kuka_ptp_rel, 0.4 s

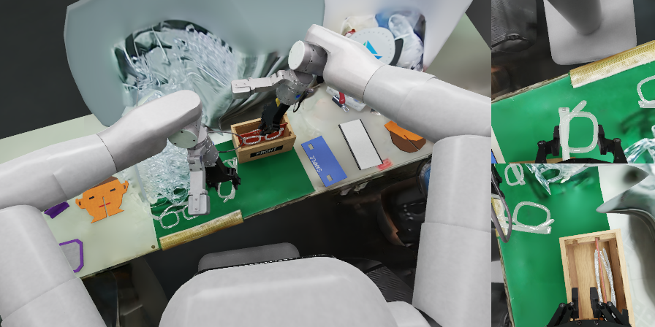R joints 101 23 -124 -61 60 19 64, 495 -89 146, -13 39 -91, 99 2 -13, 15. L joints -100 27 115 -89 -9 -43 -60, 347 41 120, -27 -23 -94, 11 96 -26, 46. Camera 119 20 844, 37 -5 -93, -15 -99 0

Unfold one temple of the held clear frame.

R: PTP_REL {A1 -1.42, A2 2.90, A3 1.47, A4 -1.90, A5 3.36, A6 1.00, A7 -0.51}
R: GRIP(15.7)
L: PTP_REL {A1 -2.23, A2 -0.14, A3 3.87, A4 4.21, A5 -10.40, A6 -1.73, A7 -0.41}
L: GRIP(0.0)
